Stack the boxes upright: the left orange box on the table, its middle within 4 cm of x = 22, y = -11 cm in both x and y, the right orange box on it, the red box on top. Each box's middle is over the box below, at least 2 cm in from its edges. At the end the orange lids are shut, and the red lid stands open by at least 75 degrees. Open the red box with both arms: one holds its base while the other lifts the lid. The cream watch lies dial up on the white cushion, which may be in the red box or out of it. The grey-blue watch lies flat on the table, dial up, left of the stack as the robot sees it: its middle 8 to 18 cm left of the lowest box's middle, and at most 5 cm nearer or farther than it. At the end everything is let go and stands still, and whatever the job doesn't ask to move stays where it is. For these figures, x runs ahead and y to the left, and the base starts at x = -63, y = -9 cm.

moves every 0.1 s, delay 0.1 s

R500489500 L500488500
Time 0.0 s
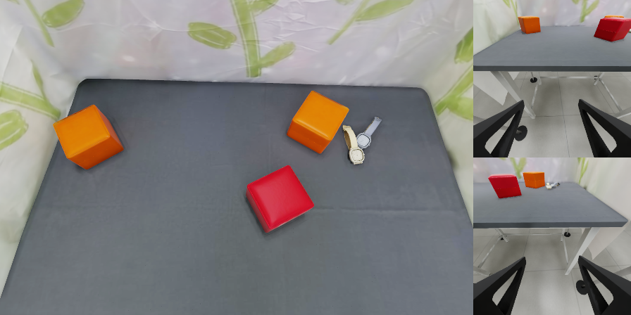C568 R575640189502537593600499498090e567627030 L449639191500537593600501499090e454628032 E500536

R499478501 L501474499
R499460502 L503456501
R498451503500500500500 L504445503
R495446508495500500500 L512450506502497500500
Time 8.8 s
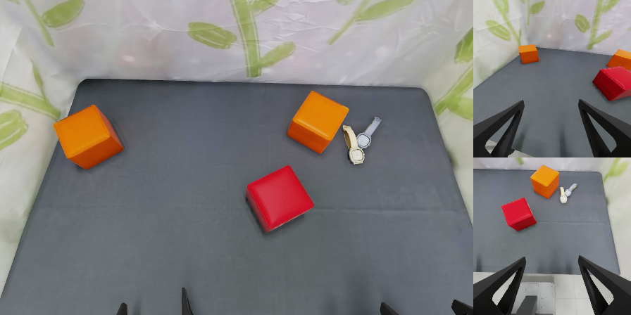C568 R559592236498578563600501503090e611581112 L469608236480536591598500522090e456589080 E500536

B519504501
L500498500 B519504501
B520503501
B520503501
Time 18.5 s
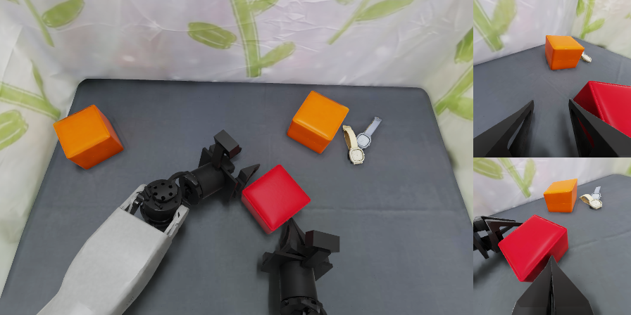C568 R527627267507546589596523481000e573588123 L507628300572542556565489425057e424590171 E500536

R485496501500497502500 L503501467498502498500
R486496501500497502500 L507501476498502499500
R486497500501497502500 L510501484498502499500
R485497492501494503500 L508500481498500499500
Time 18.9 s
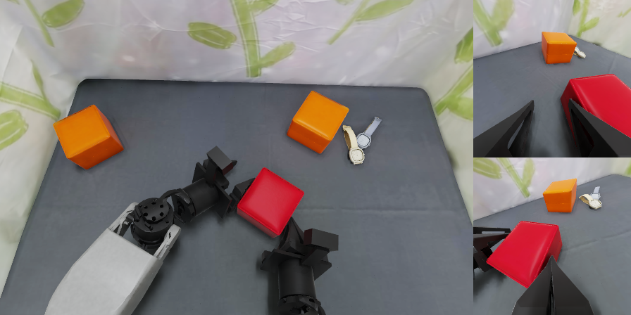C568 R527627268508546588596522480000e572588123 L505628293572542556565489425057e421590164 E500536

R485496484500490503500 L505500472499497499500
R484497476500487502500 L503501461499494498500
R484496471500486502500 L503502455498493498500
R484496470500486502500 L503502454498493498500
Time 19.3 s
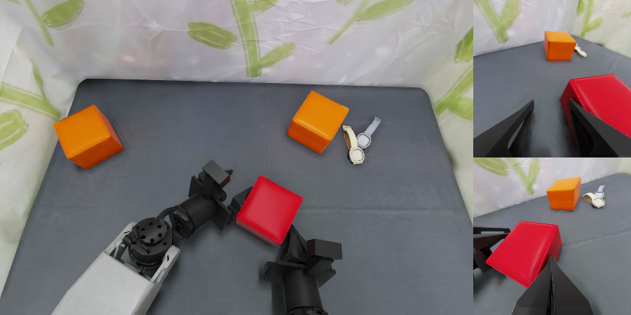C568 R527627263500546589597522488000e577586119 L503627286566542563572490431057e420591155 E500536

R484496470500486503500 L502501455498493498500
R484497469500486503500 L502501456498493498500
R484497468500487503500e522483482 L503501456498493499500
R485496469500487502500e520482483 L504501456498493498500
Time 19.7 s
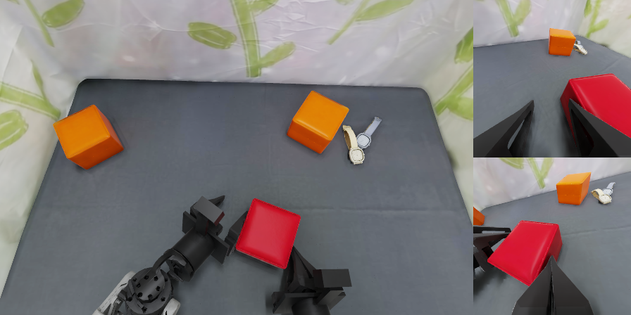C568 R527627253487546588598522503000e589580114 L499628273556542571581490442057e421591137 E500536

R485496470499487502500 L505500458498494498500e513492453
R486496480500490503500 L508501469498497498500e512494468
R486496482500492503500 L509500473498498498500
R486497482499492503500 L509498475498498497500
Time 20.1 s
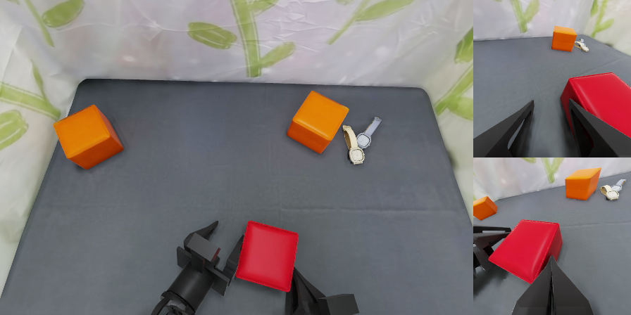C568 R526627244478546586597522513000e596575109 L497628262549542577586490451057e424589123 E500536

R485496482499491503500 L508499474498497498500
R486495483500492503500 L510500476498499498500
R486495488500494503500 L511499483
R486496489500495503500 L511499485499501498500
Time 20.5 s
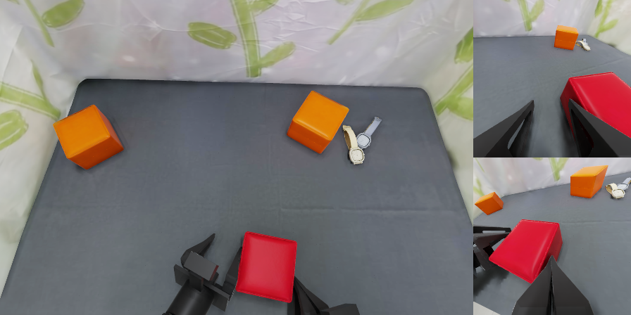C568 R526627240473547584596522519000e600572108 L496628256544542579589490456057e425587116 E500536

R485495490500495503500 L510499485
R485495489500494503500 L510499484498500498500
R486495488500494502500 L511499484498500498500
R486495488500494502500 L511499484
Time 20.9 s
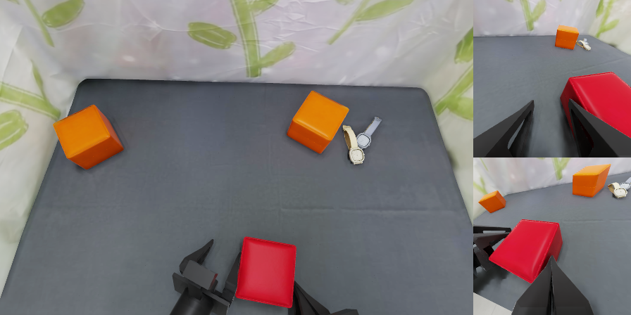C568 R526627239471546584595522521000e602571108 L495628253542542581590490459057e425586113 E500536

R486495489499494503500 L511499485499501497500
R485495491499495503500 L511499488499501498500
R485495493500496503500 L511499490498502498500
R486495495500497503500 L512499492498503498500
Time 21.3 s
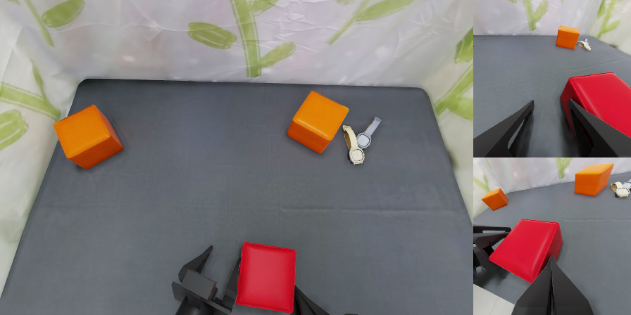C568 R526627237469547583595521524000e604569107 L495628251540542582591490461057e426585111 E500536

R486495494500497503500 L512499492498503498500
R486495494500496503500 L512499493499503498500
R486495494500496503500 L512499493499503498500
R486495494500497503500 L512498493499503498500
R486495494500497503500 L512498493499503498500
R486495494500497503500 L512498493499503498500
R493497495500497503500 L506499496499503498500
R500498495499497503500 L501499499499503498500
R508497493499497503500 L492498499499502498500
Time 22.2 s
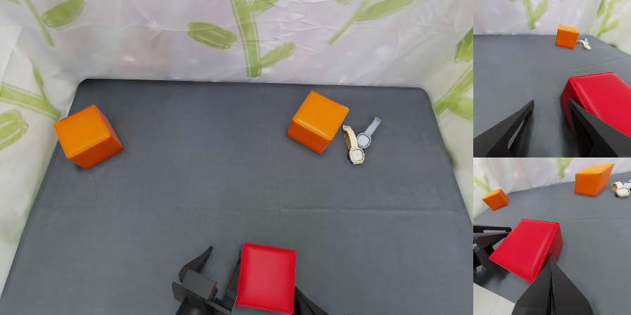C568 R526627236468547582594522524000e605569107 L495628251541542581591489460057e426585110 E500536

R515496492 L485496500
R516486498500497500500 L481497503499499500500
R515476506500495499500 L480498507499497500500
R510467513501493500500 L483498507499497500496
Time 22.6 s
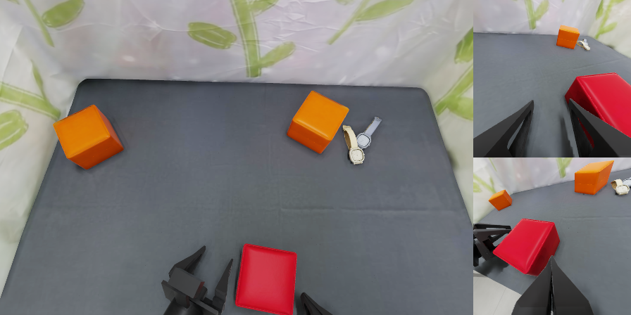C568 R530624234463547580593526528000e610565107 L491628251543542580590486459058e423584110 E500536

R509464518501494500500 L484498507500497500500
R507469516500494499500 L485498507500497500500
R494477520501493500500 L482498508499496500500
R484485524501493500500e497513524 L478498510499496499500
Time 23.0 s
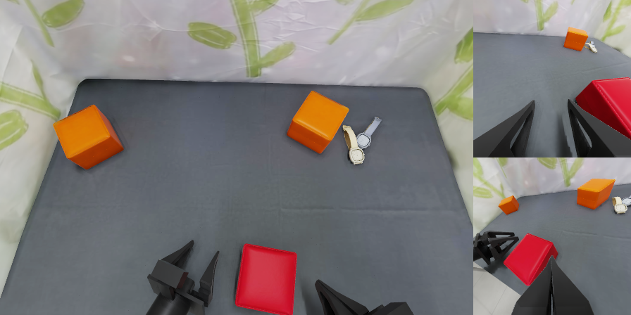C568 R533612241456546577590525536000e617562113 L485627254540542582592486463054e422584111 E500536

R477492529501494500500e488522527 L476498512499495499493
R472496527501495501500 L476498511499495500493
R470500526500495501500 L477497511499495500494
R473500527501495500500 L476497512499495500500
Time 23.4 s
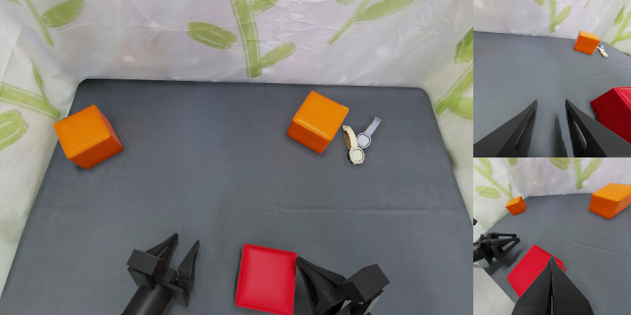C568 R524611250449546573586526544000e614569123 L475627258535542584594484469046e422584111 E500536

R473498529501495500500 L476497512499495500495
R472498528501495500500 L477497512499495499500
R471498527501495500500 L477497513500495499495
R471499527501495500500 L477496514500495500500
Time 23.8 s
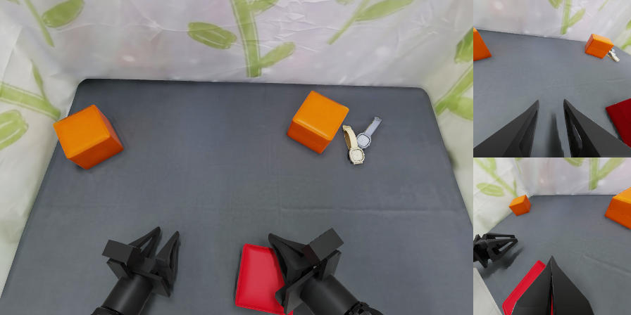C568 R513612259444546569583525550000e607577134 L466626262530543585595483475040e421585112 E500536

R472500527501495500500 L477496514499495500495
R472499527501495500500 L477497513499495499500e507502504
R471499527501495500500 L477497513500494499500e508502504
R471499527500495501500e476511530 L478497513499494499500
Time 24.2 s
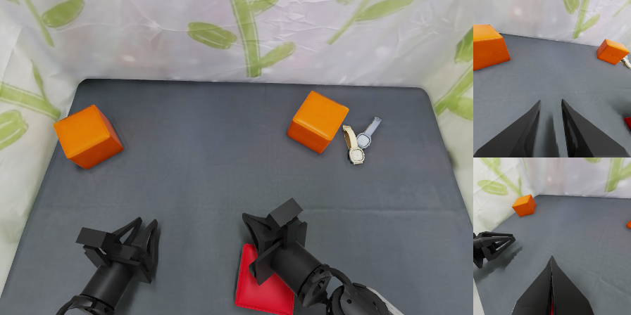C568 R502614268439546564579525556000e600583146 L455625267523543587597483483034e422585114 E500536

R471499527500495501500e475510530 L478497513499495499494
R470499526501495500500 L477496514500495499494
R469499525501494500500 L475496514500495500494
R471499526501495500500 L477497513499495499500
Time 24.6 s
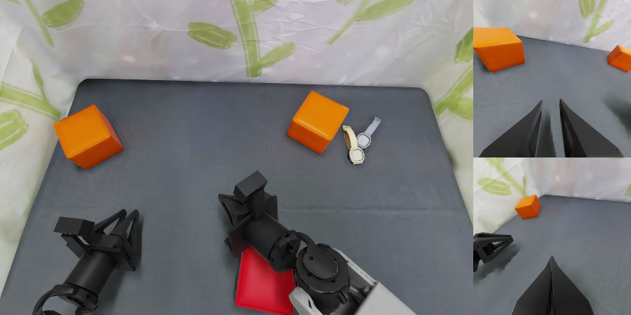C568 R490616277434546559574526562000e591587157 L446625271518544588598481489027e422586116 E500536

R472499528501495500500 L478497513499495499495
R471499526500495500500 L477496514499494499500
R470499525500495500500 L478496513499495499495
R470498526501495500500 L478496513500495499500
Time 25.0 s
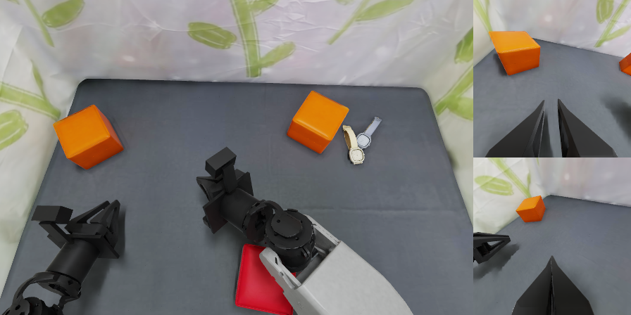C568 R479618286430546555570526567000e583588170 L437624276512545588598480496020e422587119 E500536

R470498526501494500500 L477497513500495500500
R470498526500494500500 L476497514499495500500
R471498527500495500500 L477496514499495499494
R470498527501495501500e472494531 L476495514500494499494
